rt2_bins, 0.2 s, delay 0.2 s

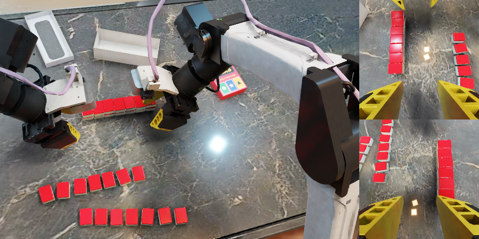R 350 -64 64, -17 57 -80, 97 22 -5, 50. L 322 90 72, 8 -59 -80, -99 -17 3, 50. Camera 3 15 693, 45 -18 -87, -9 -98 16

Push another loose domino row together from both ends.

0 111 129 128 123 127 127 178 109 138 128 133 129 128 178
